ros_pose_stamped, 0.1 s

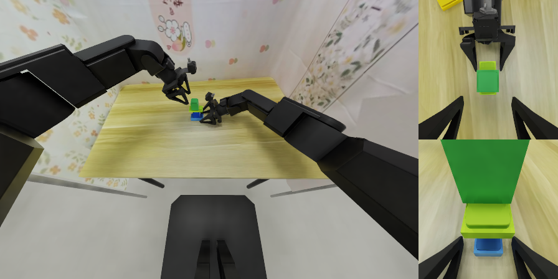R 615 61 17, 0 88 -47, 100 0 0, 59. L 616 118 137, 0 -47 -88, -100 4 -2, 59. Base. Camera 220 24 466, 50 0 -86, 0 -100 0
right_pose: {position: {x: 0.6152, y: 0.0610, z: 0.0167}, orientation: {x: -0.605, y: -0.606, z: -0.365, w: 0.366}}
right_gripper: {position: 0.0587}
left_pose: {position: {x: 0.6157, y: 0.1176, z: 0.1368}, orientation: {x: 0.670, y: -0.701, z: 0.175, w: 0.170}}
left_gripper: {position: 0.0595}
base: {forward: 0.0000, left: 0.0000, turn_left: 0.000}

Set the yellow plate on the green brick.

right_pose: {position: {x: 0.6194, y: 0.0368, z: 0.0228}, orientation: {x: -0.627, y: -0.592, z: -0.364, w: 0.351}}
right_gripper: {position: 0.0593}
left_pose: {position: {x: 0.6142, y: 0.1411, z: 0.1299}, orientation: {x: 0.655, y: -0.690, z: 0.215, w: 0.220}}
left_gripper: {position: 0.0598}
base: {forward: 0.0000, left: 0.0000, turn_left: 0.003}
